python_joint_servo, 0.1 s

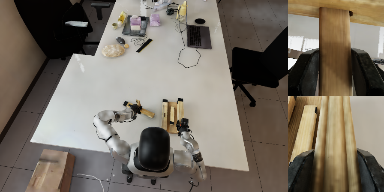R joints 13 -36 -2 -44 61 52 -36, 278 -189 82, 85 0 -52, -1 -100 -1, 35. L joints -77 57 -114 -4 66 11 -15, 371 92 59, 69 -37 -62, 35 92 -17, 26. Camera -146 40 1057, 52 3 -86, 9 -100 3
right.servo_j([0.220, -0.628, -0.037, -0.774, 1.065, 0.912, -0.621])
right.gripper.move(0.035)
left.servo_j([-1.340, 0.993, -1.988, -0.073, 1.159, 0.190, -0.263])
left.gripper.move(0.026)

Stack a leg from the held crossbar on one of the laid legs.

right.servo_j([0.263, -0.625, 0.006, -0.752, 0.982, 0.856, -0.572])
right.gripper.move(0.000)
left.servo_j([-1.326, 0.995, -1.997, -0.072, 1.167, 0.195, -0.265])
left.gripper.move(0.000)
